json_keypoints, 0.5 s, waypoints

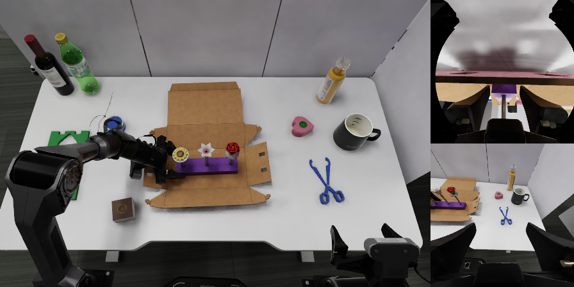R 115 -315 220, 86 1 -51, 4 -100 5, 99. L 337 100 27, 5 -67 -74, 100 8 -1, 62. Camera -7 -13 853, 45 1 -89, 2 -100 0
{"right": {"points": [12.2, -316.3, 281.3, 112.8, -255.7, 216.6, 117.5, -374.9, 222.5]}, "left": {"points": [331.0, 179.7, 116.2, 377.6, 102.8, 26.8, 295.5, 96.5, 27.2]}}

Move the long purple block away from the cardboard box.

{"left": {"points": [331.1, 179.5, 115.8, 372.5, 102.4, 26.3, 301.3, 96.9, 26.6]}}
